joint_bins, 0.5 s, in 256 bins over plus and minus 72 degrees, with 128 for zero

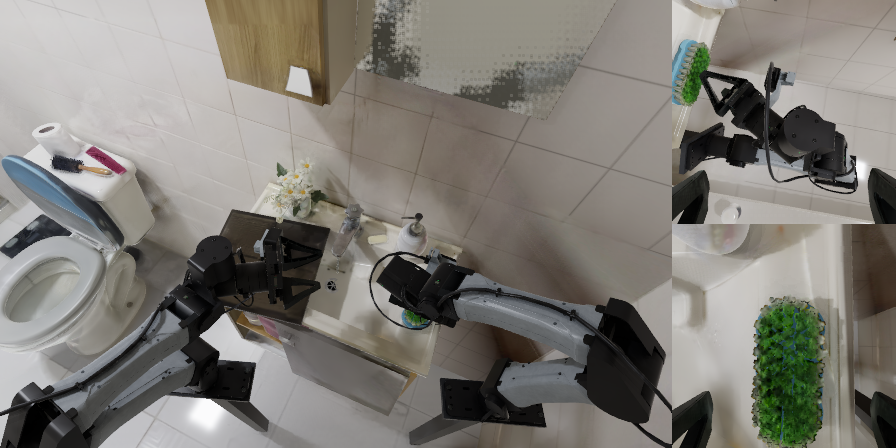R joints 57 76 47 -54 27 74, 188 -159 91, 44 -15 -88, -33 -94 0, 94. L joints -29 39 19 12 46 -95, 164 80 234, 26 -96 -10, 20 -5 98, 94. Camera -164 21 886, 56 3 -83, 8 -100 1

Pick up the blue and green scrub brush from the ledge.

123 132 122 141 127 122 228 128 128 128 128 128 128 242
